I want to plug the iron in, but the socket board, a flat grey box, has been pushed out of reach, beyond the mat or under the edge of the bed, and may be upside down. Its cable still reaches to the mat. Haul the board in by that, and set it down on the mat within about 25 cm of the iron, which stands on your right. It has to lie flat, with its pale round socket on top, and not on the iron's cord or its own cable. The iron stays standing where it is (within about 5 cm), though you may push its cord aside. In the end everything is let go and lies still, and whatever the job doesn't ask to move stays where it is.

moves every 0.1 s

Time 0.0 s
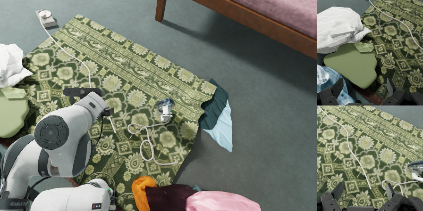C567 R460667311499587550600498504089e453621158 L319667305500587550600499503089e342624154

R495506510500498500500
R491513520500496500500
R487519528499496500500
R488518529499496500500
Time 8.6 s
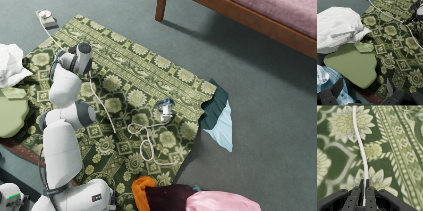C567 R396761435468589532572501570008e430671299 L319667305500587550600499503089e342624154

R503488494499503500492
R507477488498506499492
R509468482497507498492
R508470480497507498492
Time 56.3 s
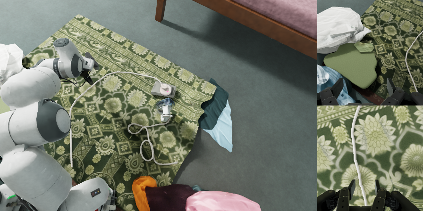C567 R422736383509599505561498421046e428616274 L319667305500587550600499503089e342624154

R524470483505513489500
R528469483505513489506
R527468483506513489500
R525469483506512489505
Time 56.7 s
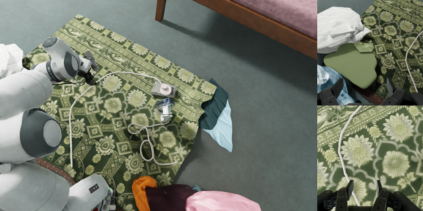C567 R433722377526596509544497410053e428608264 L319667305500587550600499503089e342624154

R525470482505512489500
R527469483505513489505
R526468484506513489500
R523471484505512490505
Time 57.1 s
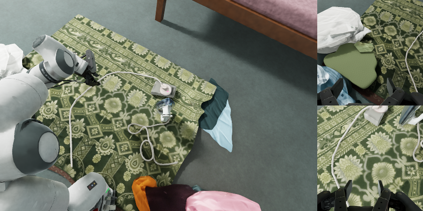C567 R443709371542590510525499403059e431603255 L319667305500587550600499503089e342624154

R521475485504511491500
R511487492502505495500
R503497497
R500502500
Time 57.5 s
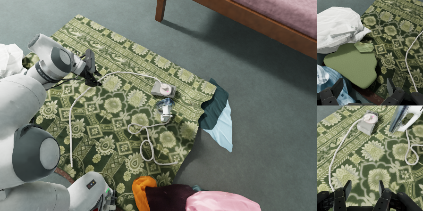C567 R447704368548587509519500402061e433601252 L319667305500587550600499503089e342624154

hold
hold
hold
hold
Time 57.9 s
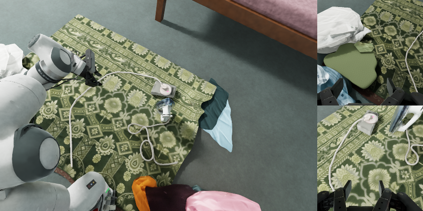C567 R447704368548587509519500402061e433601252 L319667305500587550600499503089e342624154

hold
hold
hold
hold
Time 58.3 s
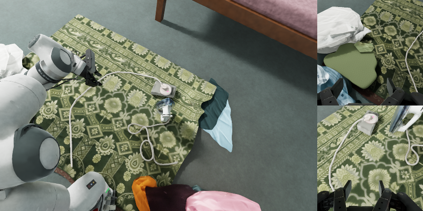C567 R447704368548587509519500402061e433601252 L319667305500587550600499503089e342624154

hold
hold
hold
hold
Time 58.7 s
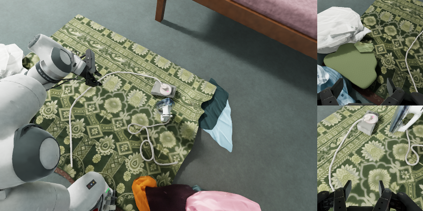C567 R447704368548587509519500402061e433601252 L319667305500587550600499503089e342624154

done
